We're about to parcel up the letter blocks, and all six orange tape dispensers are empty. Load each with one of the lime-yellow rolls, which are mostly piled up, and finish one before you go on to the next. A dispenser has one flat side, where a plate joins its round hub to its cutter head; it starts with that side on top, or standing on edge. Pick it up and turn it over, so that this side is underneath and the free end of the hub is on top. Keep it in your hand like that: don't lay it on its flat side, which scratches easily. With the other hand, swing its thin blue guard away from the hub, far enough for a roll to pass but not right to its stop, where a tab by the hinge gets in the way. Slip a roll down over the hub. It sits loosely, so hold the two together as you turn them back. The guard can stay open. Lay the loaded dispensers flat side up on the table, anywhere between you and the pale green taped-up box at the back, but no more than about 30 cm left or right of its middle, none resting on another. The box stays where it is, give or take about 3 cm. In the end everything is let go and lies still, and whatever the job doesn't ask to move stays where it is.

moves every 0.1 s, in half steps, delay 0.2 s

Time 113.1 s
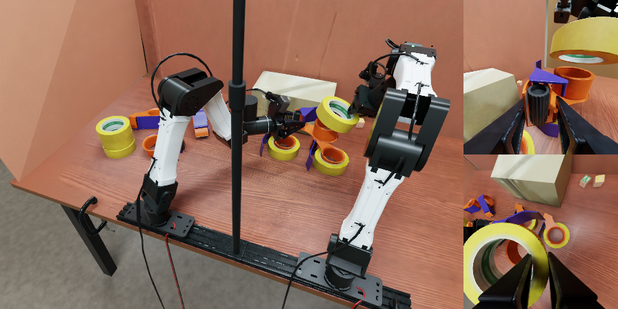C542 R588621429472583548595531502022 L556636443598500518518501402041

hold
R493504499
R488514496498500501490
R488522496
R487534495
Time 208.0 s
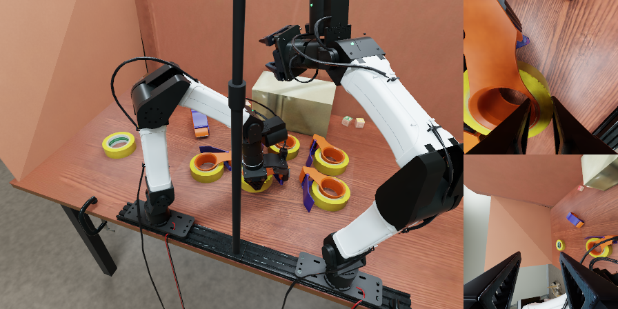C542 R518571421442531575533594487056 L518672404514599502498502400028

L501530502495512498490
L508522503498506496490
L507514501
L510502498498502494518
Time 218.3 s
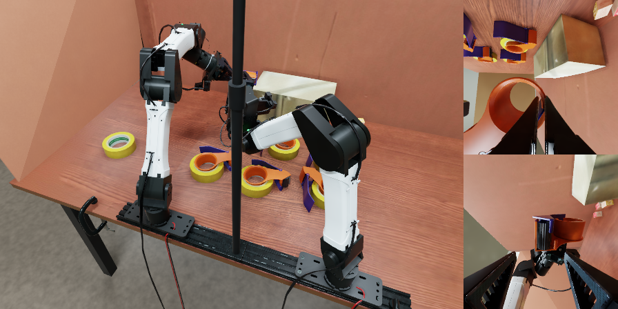C542 R506608453503488599486598513069 L504622487584554505498494600008

R507494521503486501500
R505486533503488501500
R501488543503490501500
R496496547499492498500
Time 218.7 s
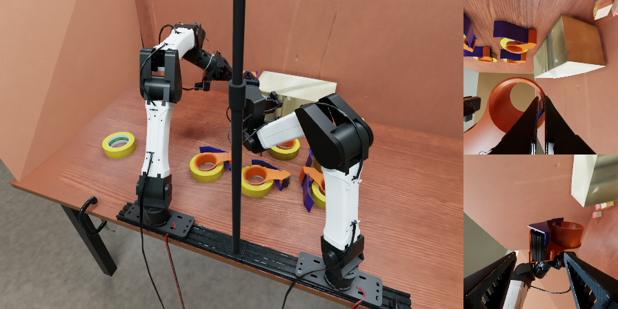C542 R509607457500487599484598513069 L504622487584554505498494600008

R487510531497494497500
R480512515497494497500
R480508504497494499500
R483506501497494499500
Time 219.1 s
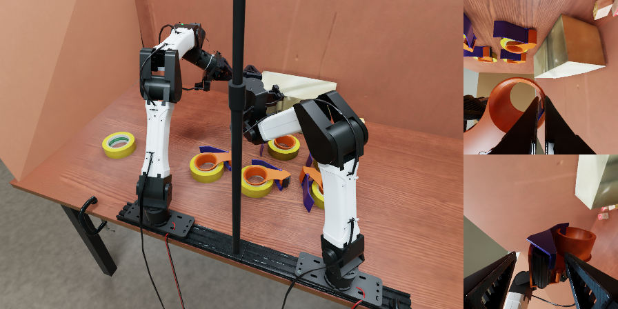C542 R510607463500486599484598513069 L504622487584554505498494600008

R486504497497494499500
R486504497497494499500
R486504497499494498500
R486504497499494498500
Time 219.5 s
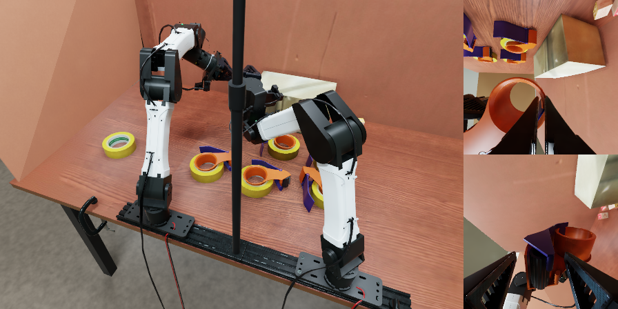C542 R510607464500487599484598513069 L504622487584554505498494600008

R488504498
R491504499
R495502498
R497502499
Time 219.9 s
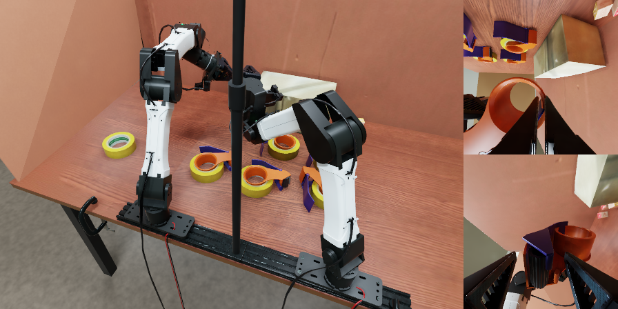C542 R509607464498487599484598513069 L504622487584554504498494600008

R497502499
hold
hold
R497502499
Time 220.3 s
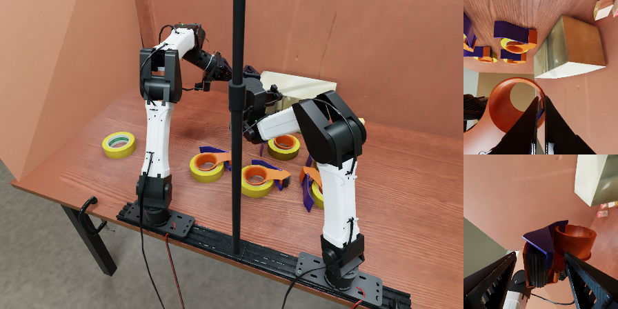C542 R509607464498487599484598513069 L504622487584554504498494600008

R497502497
R492504497
R490504496497498499500
R490506496
R494502496
R497498497
hold
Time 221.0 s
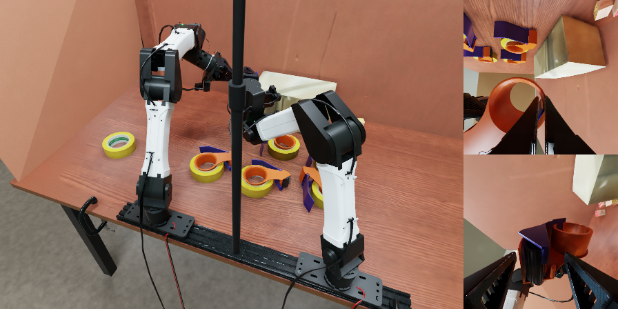C542 R507608463497488599485598511069 L504622487584554504498494600008

hold
hold
R499498498500500500460
R499498498500500500460
R500496500502500499460
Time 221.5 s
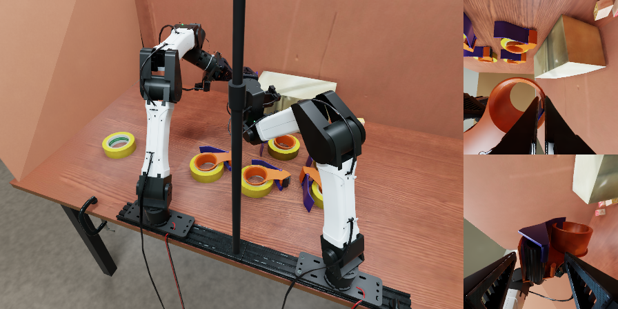C542 R507608463497489599485598511045 L504622487584554505498494600008

R497496499503500501460 L502496499
R499496498503500501460 L502494499
R499496498501500502460 L502496499
L502496499
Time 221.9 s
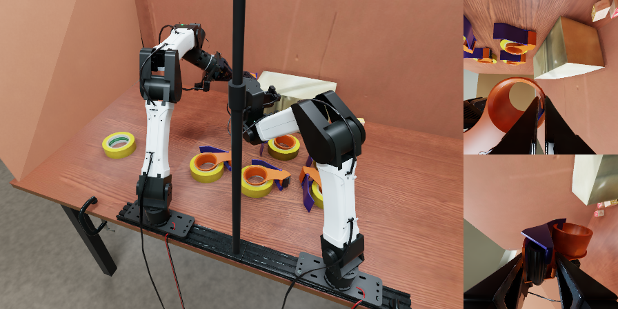C542 R507608463497489599485598511042 L504623487584554505498494600008

R497496499 L502496499
R499496498 L502496499
R499496498 L502496499
L502496499
L502496499
L502496499499500498522
L502496499499500498522
L501498502502500499515
R505498502 L496504506
R505498502 L492506508502498506500
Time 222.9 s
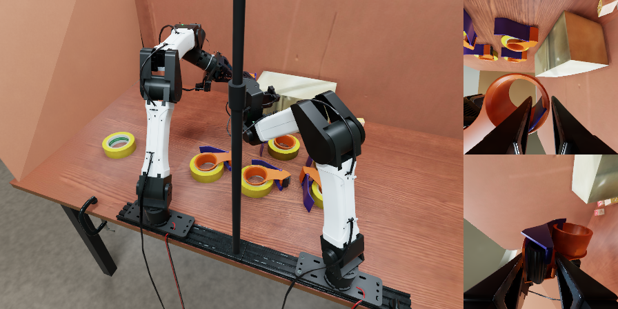C542 R506608463497489599484598511042 L505621486586551503499495600028

R505498502 L493506505502498506500
R505498502 L492502508506498504500
R505498502 L492498508508500503500
R503498503501500497490 L468482511515502505500
R501498502 L443466515522504506500
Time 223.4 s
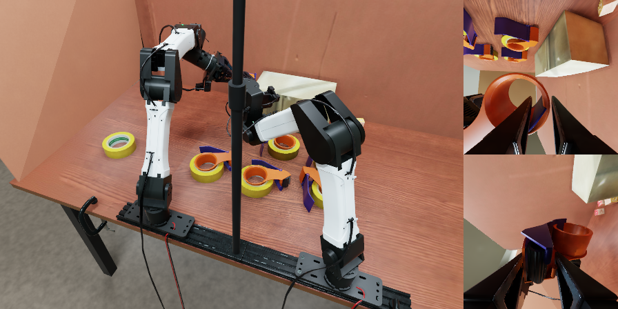C542 R506608463497489599484598511042 L505622486585552503499495600028

R494510496499494483490 L421460507537510517500
R491524493498492468490 L405472501547516528500
R490548482495486441490 L431500479562536544500
R495574472492482419490 L460510467578554552500
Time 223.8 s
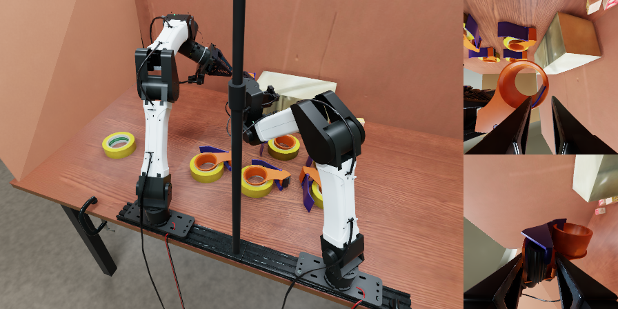C542 R505609462493489599491599511042 L494614484581558506505483598028

R496578460497478399490 L483506453589568558500
R497558451505474394490 L496500439591578562500
R489534444518470393490 L503504440590584564500
R484518437527466393490 L502514447586588566500
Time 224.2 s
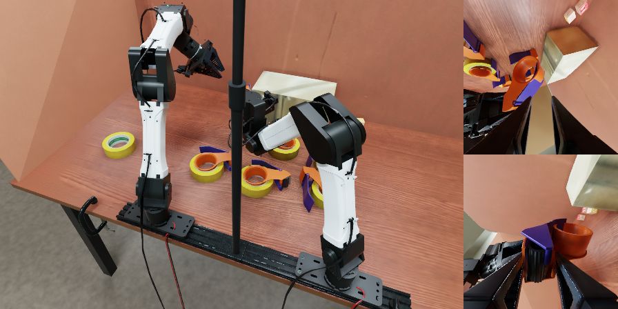C542 R503624458480501598530595505042 L492612476568572510536454581028

R479516435535464392490 L500520448581590568500
R476520432539464392490 L499522446578594572500
R475520430547464394490 L493522447574598573500
R475518426550464397490 L489522448573600576500
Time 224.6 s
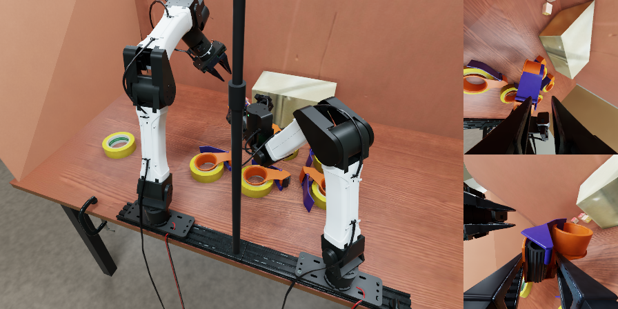C542 R500630449462504593569567526042 L496611465551584517578446531028

R477514425552466407490 L485528454568598575500
R480508426554468417490 L482534458562596576500
R485500439544476438490 L486534467549578564500
R487498449533482456490 L490530476537562552500
